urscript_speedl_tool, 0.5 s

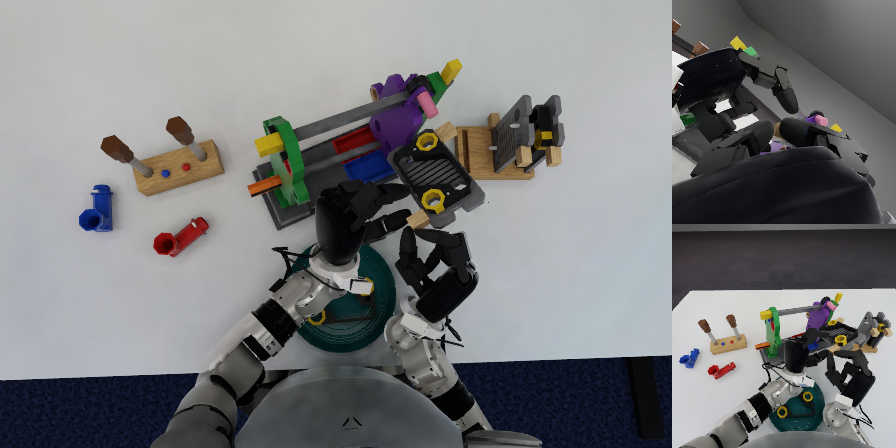R 113 532 104, -48 -18 86, 72 -64 27, 8, tips -12 69 124, -8 83 116, -48 41 56. L 93 536 136, 91 -1 42, -18 -92 35, 45, tips 11 50 125, 12 103 133, 47 35 55. Camera 692, 1 98 20, 100 -1 0

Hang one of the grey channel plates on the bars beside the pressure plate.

speedl(in_tool([-0.001, 0.001, 0.000, 0.00, 0.00, 0.00]), a=5) # right
rq_move(254) # right
set_thumb([0.000, 0.000, 0.000]) # right
set_index([0.000, 0.000, 0.000]) # right
set_middle([0.000, 0.000, 0.000]) # right
speedl(in_tool([-0.002, 0.002, 0.023, 0.00, 0.00, 0.00]), a=5) # left
rq_move(120) # left
set_thumb([0.000, 0.000, 0.000]) # left
set_index([0.000, 0.000, 0.000]) # left
set_middle([0.000, 0.000, 0.000]) # left
